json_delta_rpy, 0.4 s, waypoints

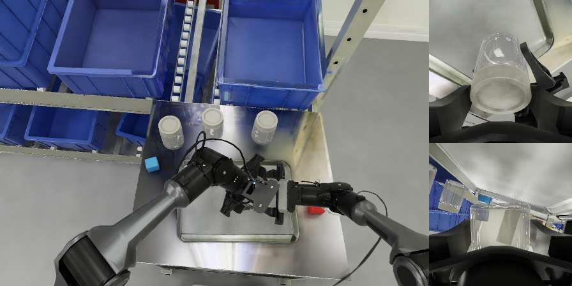R 317 -45 93, 13 91 -40, -96 0 -30, 75. L 295 -33 157, 8 -48 -87, 81 -48 34, 73. Camera 73 58 819, 48 3 -88, 7 -100 1

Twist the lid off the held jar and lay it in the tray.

{"right": {"position": {"x": 0.1, "y": 0.0, "z": -0.3}, "rotation": {"roll": 0.0, "pitch": 0.0, "yaw": -0.1}, "grip": 0.67}, "left": {"position": {"x": -0.6, "y": -0.9, "z": -1.5}, "rotation": {"roll": -1.0, "pitch": 0.5, "yaw": 0.9}, "grip": 0.67}}
